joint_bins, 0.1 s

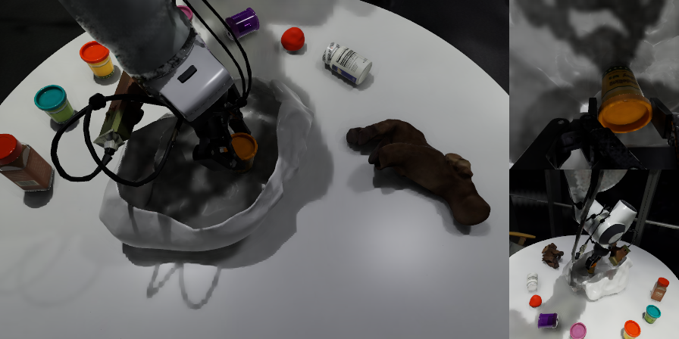R joints -23 61 24 -82 4 142 -98, 717 26 66, 6 39 -92, -99 11 -2, 51. Camera 1008 52 563, -46 0 -89, -1 100 0

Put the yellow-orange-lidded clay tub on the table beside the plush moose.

127 122 129 126 129 125 129 34
